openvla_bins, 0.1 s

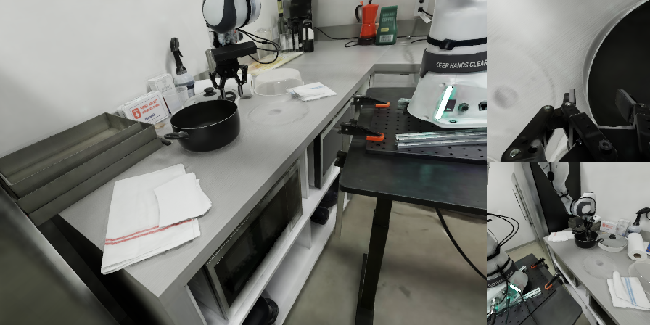R -41 -238 932, 14 84 53, -94 27 -18, 54. Camera 439, -17 -82 -54

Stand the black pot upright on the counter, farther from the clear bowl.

128 128 128 128 128 128 155
